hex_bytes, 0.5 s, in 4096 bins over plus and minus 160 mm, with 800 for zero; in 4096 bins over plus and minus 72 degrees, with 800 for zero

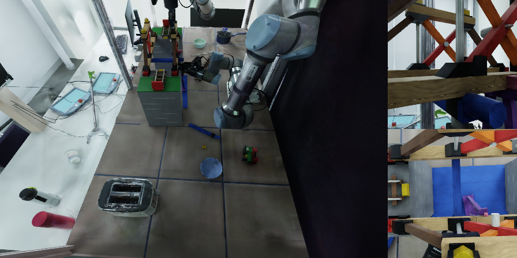R -117 475 1048, 1 100 1, 2 -1 100, 24. L -110 711 1043, -88 -1 48, 48 0 88, 20. Camera 1019, 1 82 57, 100 -1 0

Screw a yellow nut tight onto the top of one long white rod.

7FC7FE80B802801DB7FF77FB8007FE800800800FEB
